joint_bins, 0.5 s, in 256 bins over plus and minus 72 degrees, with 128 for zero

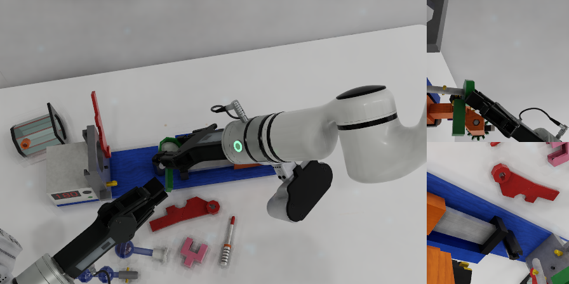R joints 74 89 10 76 45 -11 72, 429 64 147, 37 59 -72, -64 73 26, 36. L joints 8 -106 -78 -70 44 -66 32, 330 95 235, 55 -83 5, -2 5 100, 20. Camera 110 55 785, 45 -7 -89, -15 -99 0

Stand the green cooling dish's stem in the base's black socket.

181 146 63 107 174 158 149 0 128 128 128 128 128 128 128 89
